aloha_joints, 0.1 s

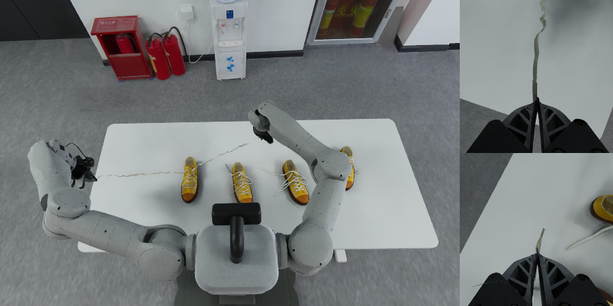R joints -5 -61 5 -74 164 -13 -84, 553 -127 197, 23 -5 -97, -83 -52 -17, 3. L joints 131 24 -92 -53 -47 -17 -74, 342 600 206, 5 -17 -98, -94 -35 1, 3. Camera -129 1 1268, 49 2 -87, -1 -100 -2
[2.292, 0.416, -1.604, -0.925, -0.817, -0.297, -1.289, 0.03, -0.093, -1.067, 0.086, -1.297, 2.856, -0.228, -1.461, 0.03]

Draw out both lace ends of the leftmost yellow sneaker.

[2.293, 0.416, -1.605, -0.925, -0.817, -0.297, -1.289, 0.00, -0.093, -1.067, 0.086, -1.296, 2.856, -0.228, -1.461, 0.00]
